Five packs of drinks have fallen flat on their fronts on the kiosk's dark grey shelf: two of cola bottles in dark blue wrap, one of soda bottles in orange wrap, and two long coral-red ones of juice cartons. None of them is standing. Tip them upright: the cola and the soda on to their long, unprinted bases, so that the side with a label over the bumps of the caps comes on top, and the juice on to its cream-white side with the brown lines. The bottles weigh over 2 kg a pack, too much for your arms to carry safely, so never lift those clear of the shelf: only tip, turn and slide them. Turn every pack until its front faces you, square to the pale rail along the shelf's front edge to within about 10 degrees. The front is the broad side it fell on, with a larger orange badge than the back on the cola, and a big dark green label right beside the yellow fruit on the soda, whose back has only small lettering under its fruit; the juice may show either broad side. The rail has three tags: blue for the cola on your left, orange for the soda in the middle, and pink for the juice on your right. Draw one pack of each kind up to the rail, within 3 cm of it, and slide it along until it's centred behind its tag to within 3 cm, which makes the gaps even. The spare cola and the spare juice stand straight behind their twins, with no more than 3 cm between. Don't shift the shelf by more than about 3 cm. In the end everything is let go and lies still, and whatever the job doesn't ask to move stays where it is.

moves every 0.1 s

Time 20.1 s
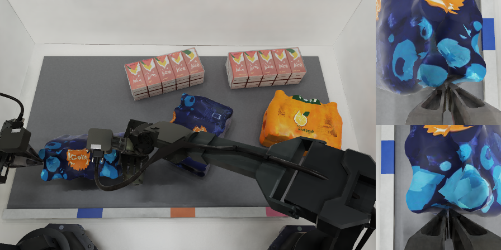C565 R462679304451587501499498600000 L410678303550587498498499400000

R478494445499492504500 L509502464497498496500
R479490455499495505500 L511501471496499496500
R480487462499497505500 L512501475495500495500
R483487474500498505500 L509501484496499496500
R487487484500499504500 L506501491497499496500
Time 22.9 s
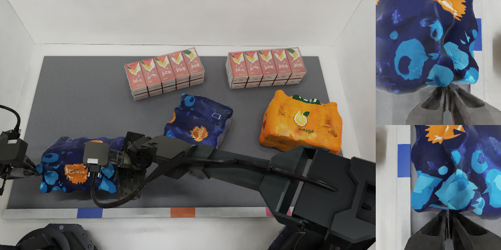C565 R461679298450586501500499600000 L410679298551586497499497400000

R484494479500493502500 L512498485498500497500
R484494472500493502500 L512498481497499497500
R483493469500493503500 L511498480496500497500
R484493471501494503500 L513498483496501497500
R486493474501495503500 L513498486496502496500
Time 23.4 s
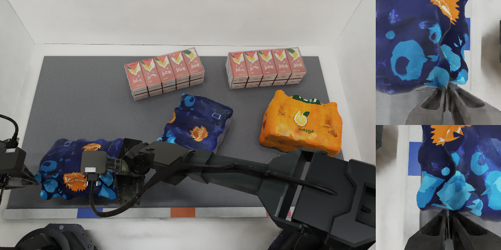C565 R461680293451587498496500600000 L409679292550586495502494400000

R490493483501497503500 L511497494498501497500
R492492492501499503500 L508498500
R498493501500501502500 L501498506501499500500
R504496509500502500500 L495499510502498501500
R504496509 L496499509
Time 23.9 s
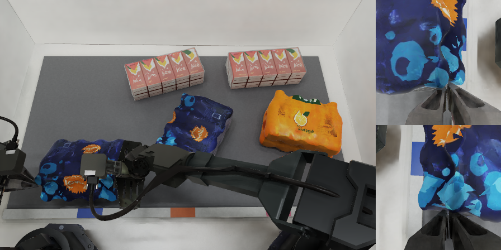C565 R461680292451587498495500600000 L410679291550586495502493400000

R503497507 L496499508
R502498506 L498499506
R501498505 L499498506
R501501502 L499499505
R501502501 L499499504
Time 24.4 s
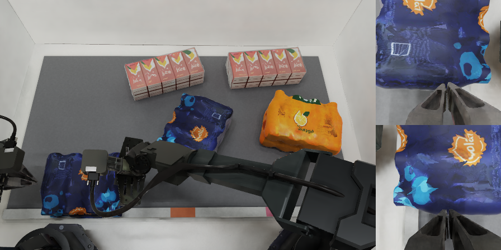C565 R461678294450587499497499600000 L409679292550587497504494400000

R501503500 L499499503
R501502500 L500499502
R501502500
hold
R500502500
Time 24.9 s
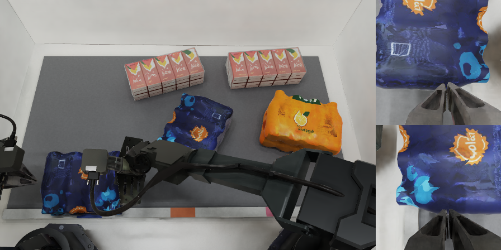C565 R461678294450587499497499600000 L409679293550587497504494400000

R500502500
R501503499
R501503500
R501503499
R501503500
R501503499
R501502500
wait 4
R505494499 L495494500
R510488499 L490488500
R528488508499503499540 L485482499498499509500
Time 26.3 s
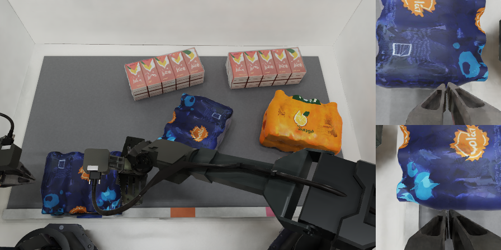C565 R464678295451587498497500600005 L407676293549587496503493400000

R544490518498506497540 L481479498497498518500
R564494529498510496540 L483476499496493520500
R576496533498512495537 L486476501496488519500
R582496532499513495524 L491479502496482514500
R583496531499513496510 L496483504497479509500
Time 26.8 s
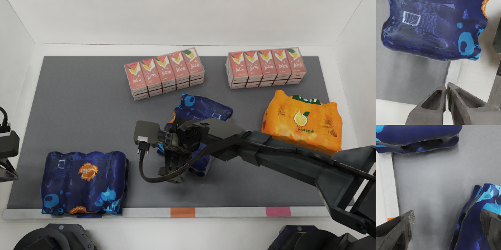C565 R492676308457590504514503599066 L402667293528596495525488404000

R584498528500514496500 L499486506498476505500
R584498528501515496500 L501488506498475504500
R579502524501515496500 L501488507499477503500
R574507521500514495500 L501489508499479503500
R560511514499512496500 L500490507500483502500
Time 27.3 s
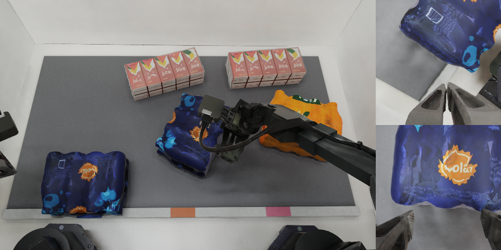C565 R527677322465593514537500593067 L403663295525597501559486420000

R548512510499510497500 L500491506500486502500
R527508503499505498500 L499494504501492502500
R511504499 L498496503501497502500
R502503495 L498498502
R500502495 L498498502
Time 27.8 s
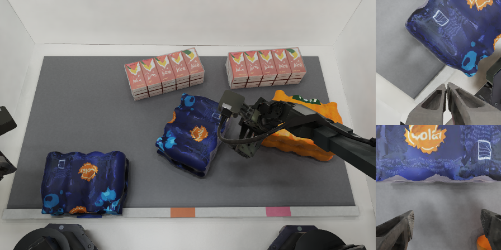C565 R536678325468593516544500590067 L403662295524597502566485426000

R500502495 L498498502
R500502495 L498498502
R500501497 L499498502
R500501498
R499501498
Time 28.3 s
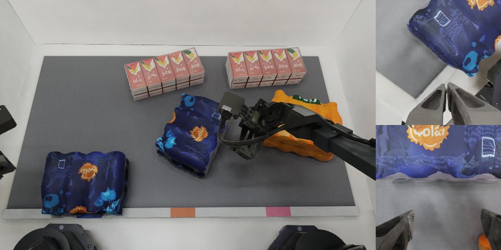C565 R537679324468593515543500590067 L403661296523597503566486426000

hold
hold
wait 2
R500512502
R500525504
R500538503
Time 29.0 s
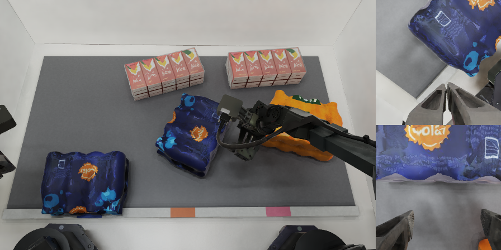C565 R536682324468593516542499591067 L403661296523597503566487426000

R501544502
R496538504 L507502507500506497500
R491531506 L513503514500511494500
R485519509 L522506522499518491500
R480509513 L526507526499521490500
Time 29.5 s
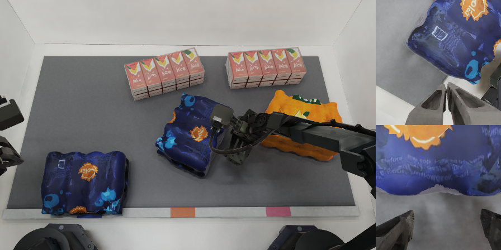C565 R534696326468594515542500591067 L406661300527596501557484419000

R481502517501495501500 L531507530499525489500
R484501518501489500500 L534508533500527489500
R486500520500485500500 L538509535500528489500
R484500521500481500500 L539509537501529489500
R481500521501478501500 L540510536501529489500
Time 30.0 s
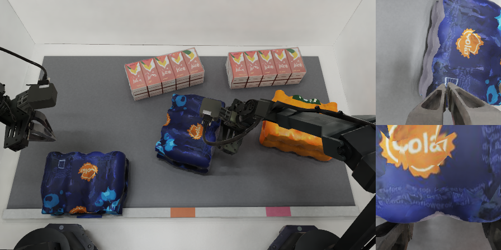C565 R528697332466594510528500596067 L421665316539591487517479404000

R478500520500476501500 L540510536502529489500
R475499520500475501500 L541510536503528490500
R472499519500474501500 L542510535504528490500
R469499516500474501500 L542510534505527490500
R466498513500474501500 L541509534505527490500
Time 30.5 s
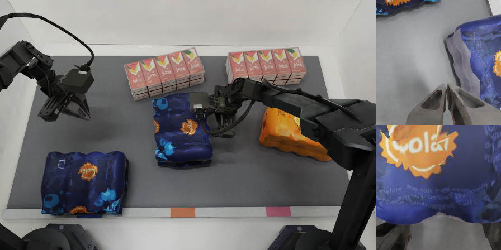C565 R520698342465593496489500599067 L440670334543586473467487407000

R462498508500474501500 L541509534507527491500
R460497504500474501500 L542509533507526491500
R462497500499478501500 L543509532508526491500
R464497496499481501500 L543509532508526490500
R467497495499485501500 L540508529509523491500
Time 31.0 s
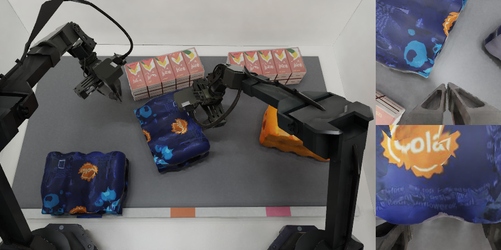C565 R510698346467594486460500592067 L458676349542584465431504427000

R470497494500487501500 L537507527509521492500
R476497493500491501500 L533505524509518493500
R480497491500494501500 L530504522508516493500
R488498496500497501500 L525502519507514494500
R494498500500499501500 L522501516507512494500
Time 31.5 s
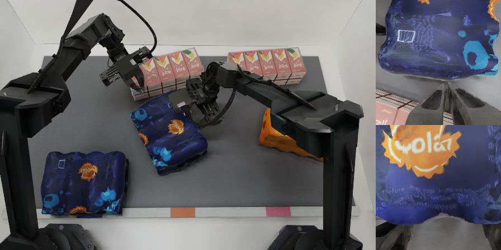C565 R508698347469594484455500589067 L472680360541584465416519449000

R501493503 L514498509505507496500
R507490506 L507496504502503498500
R517475503503507495460 L502494502
R525461503507515489460 L501494500
R526450496510526487460 L500495500
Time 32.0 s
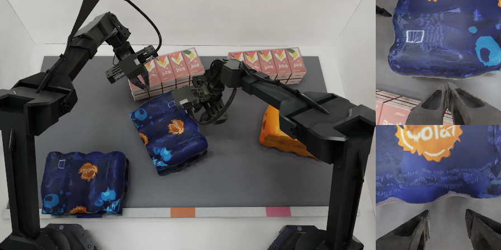C565 R514691346476596490466502594028 L474681361541584465415522453000

R524450489512532486466 L500495500
R512457481512533490478 L500495500
R503464476512532493500 L500496500
R496474472512531497500 L500496500
R492480471512530500500 L499496500
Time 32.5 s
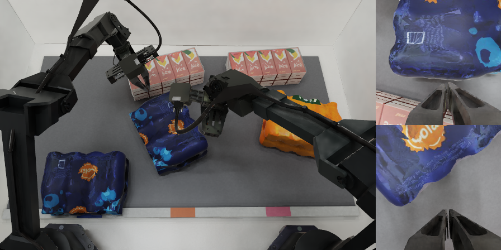C565 R518677337490599512513490599000 L475681361541584465415522453000

R488487470512528503500 L500496501
R487491469511526505500 L500496501
R486496469510524508500 L500496501
R486498470510523509500 L499497500
R487501471509522511500 L499498500
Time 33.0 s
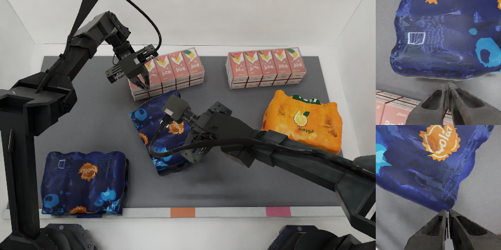C565 R513675322491595530556480581000 L475680361541584465415522453000

R487502471508520513500
R488504473507519514500
R488505474505518515500
R489506476503515514500
R491506479502513513500
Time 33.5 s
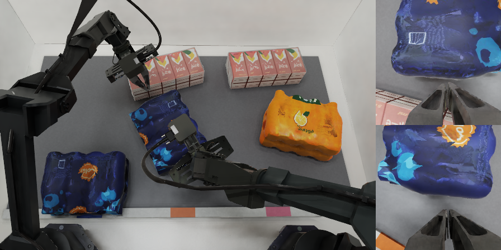C565 R507677309483590541582490556000 L475680361541584465415522453000

R493506483501510511500
R494505486501507509500
R496503492501503504500
R498501498
hold
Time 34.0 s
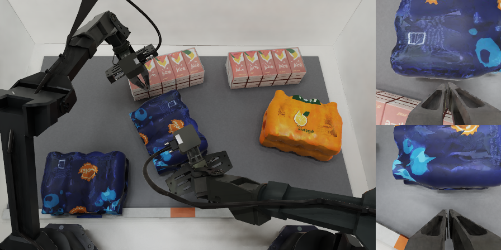C565 R505679303477587544588499547000 L475680361541584465415522453000

hold
hold
hold
R493511499 L494509496500501501500
R484522497 L487519491499500502500
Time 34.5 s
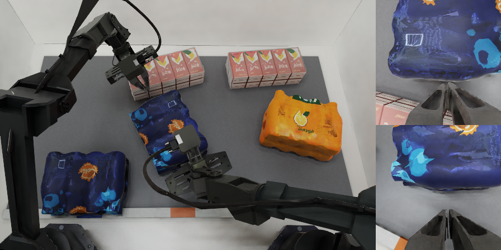C565 R504681303478587544589500545000 L474681360541584464414522454000

R477537495 L483533488498500504500
R474544496 L480541489498499505500
R477546498 L482544491497499506500
R481544500501497500500 L485546491496499506500
R484536507501497500500 L489547491495500506500
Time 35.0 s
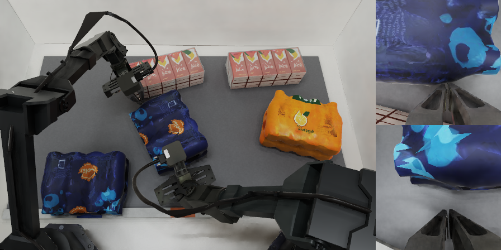C565 R497698301479587544590500544000 L469693357536586464413517454000

R485530511501497500500 L491544491495500506500
R488518513 L494537494495500505500
R492510513 L496532495496500504500
R494502519 L505521488496501502500
R495498525502503501500 L516513480496503501500
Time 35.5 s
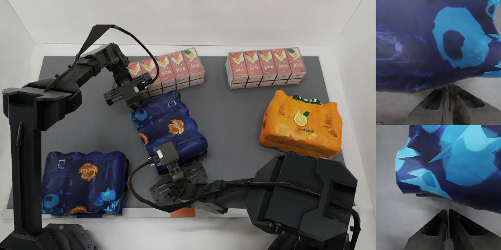C565 R493707305477587543588500547000 L467705355531587461412511453000

R499496528503505501500 L527509472494507501500
R502494528504505501500 L535505468492510500500
R503487528504505501500 L539500466492511500500
R503480530505505502500 L543495464492512499500
R504471530504506503500 L545487465492512498500
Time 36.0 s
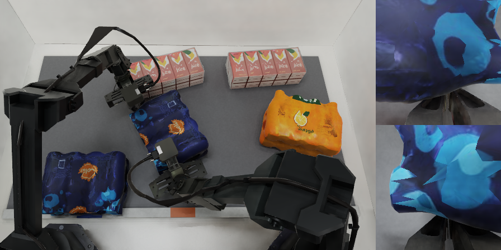C565 R493707306478588543589499546000 L467705354530587460412509454000

R506462531504506503500 L546479467493511498500
R509451533504506504500 L550467470494511496500
R511444533504506505500 L554459473495511494500
R515440535505506506500 L558456479497510491500
R517438535505506507500 L561454483499509489500
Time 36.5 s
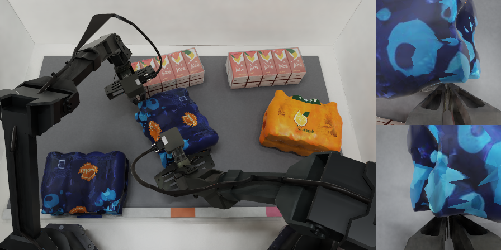C565 R499695309481589542589498546000 L471692355533586461412514454000

R523440535504506507500 L561456490501508487500
R528444534504505506500 L561460494502507485500
R532452534504505506500 L563467497503506484500
R535459533504505505500 L563474499504506484500
R537469532504503504500 L567481501505507483500
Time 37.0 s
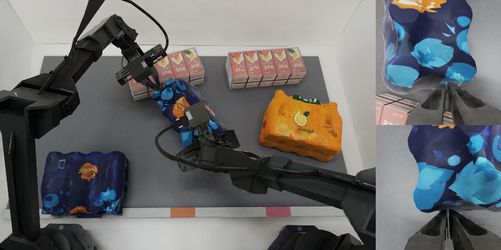C565 R513680318481588543590498544000 L484678362550582471417535456000

R538477530504502503500 L568489503505507482500
R531486524503501503500 L564500502504506484500
R523492517503499503500 L557509500503505486500
R512498508502498502500 L538515500501503491500
R508503503 L520516503500500495500
